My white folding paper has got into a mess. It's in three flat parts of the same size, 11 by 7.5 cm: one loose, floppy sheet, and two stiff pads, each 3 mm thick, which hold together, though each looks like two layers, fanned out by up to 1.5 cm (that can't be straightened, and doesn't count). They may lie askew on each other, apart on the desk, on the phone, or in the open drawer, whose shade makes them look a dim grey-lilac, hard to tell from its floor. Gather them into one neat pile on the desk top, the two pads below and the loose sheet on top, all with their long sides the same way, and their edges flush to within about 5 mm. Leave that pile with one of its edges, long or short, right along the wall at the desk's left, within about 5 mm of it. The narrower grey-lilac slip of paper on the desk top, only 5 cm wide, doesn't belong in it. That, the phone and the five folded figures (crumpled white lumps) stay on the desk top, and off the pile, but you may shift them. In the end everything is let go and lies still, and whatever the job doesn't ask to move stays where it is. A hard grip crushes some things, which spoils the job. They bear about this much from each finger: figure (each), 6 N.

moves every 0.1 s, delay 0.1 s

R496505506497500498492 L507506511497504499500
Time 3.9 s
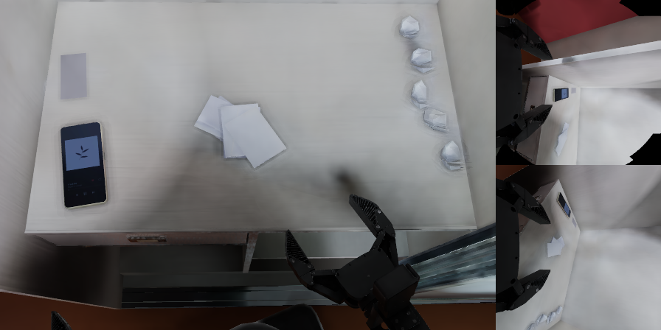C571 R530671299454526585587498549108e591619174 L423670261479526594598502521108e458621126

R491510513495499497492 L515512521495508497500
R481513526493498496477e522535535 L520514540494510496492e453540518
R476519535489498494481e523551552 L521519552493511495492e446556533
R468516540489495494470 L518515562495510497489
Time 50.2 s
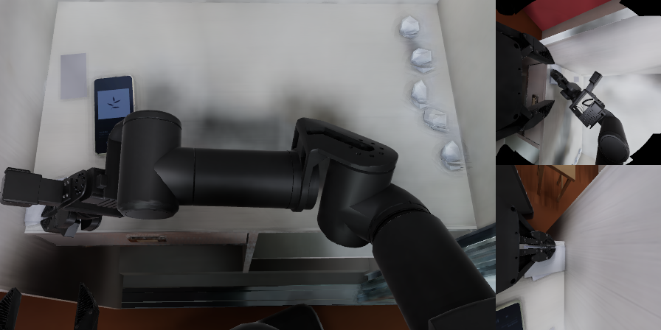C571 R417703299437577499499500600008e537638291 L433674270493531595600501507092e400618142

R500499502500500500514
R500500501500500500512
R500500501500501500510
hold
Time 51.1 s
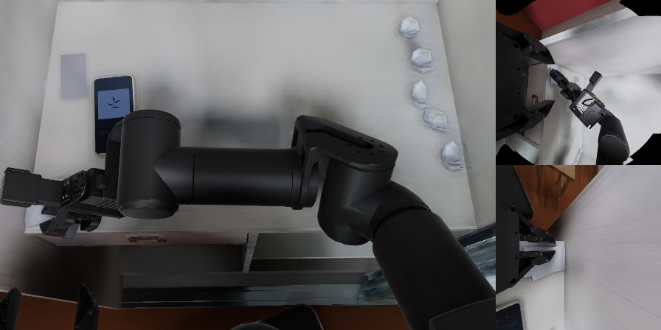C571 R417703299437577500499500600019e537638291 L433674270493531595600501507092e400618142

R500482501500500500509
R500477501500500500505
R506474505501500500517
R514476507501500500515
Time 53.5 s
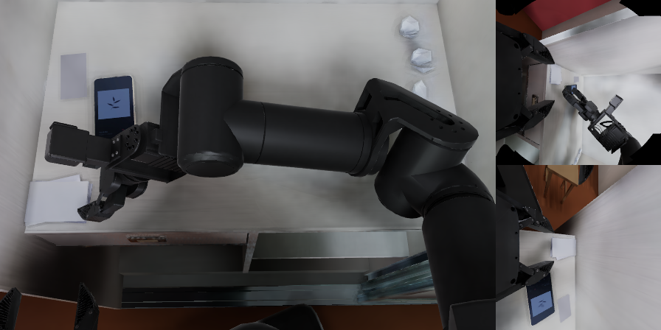C571 R437687309437578499499500600074e555631298 L433674270493531595600501507092e400618142

done
